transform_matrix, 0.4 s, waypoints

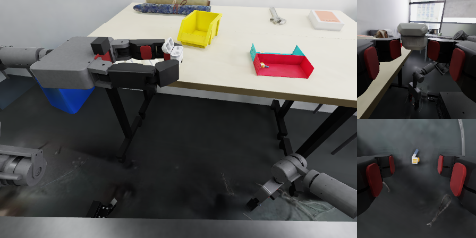R 452 -427 17, 0 0 -100, -56 83 0, 106. L 494 9 841, -6 -100 -1, -100 6 0, 36. Base. Camera 138 0 1041, 67 2 -74, 2 -100 -1
right matrix: -0.827 -0.562 0.001 0.452 -0.562 0.827 -0.002 -0.427 0.000 -0.002 -1.000 0.017; gripper: 0.106
left matrix: 0.004 -0.998 -0.059 0.494 -0.006 0.059 -0.998 0.009 1.000 0.005 -0.005 0.841; gripper: 0.036
base: 0.000 0.000 0.000

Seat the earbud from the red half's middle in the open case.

right matrix: -0.832 -0.555 0.001 0.453 -0.555 0.832 0.000 -0.426 -0.001 -0.001 -1.000 0.017; gripper: 0.101
left matrix: 0.003 -0.998 -0.059 0.494 -0.006 0.059 -0.998 0.009 1.000 0.004 -0.006 0.841; gripper: 0.026
base: 0.000 0.000 -0.001
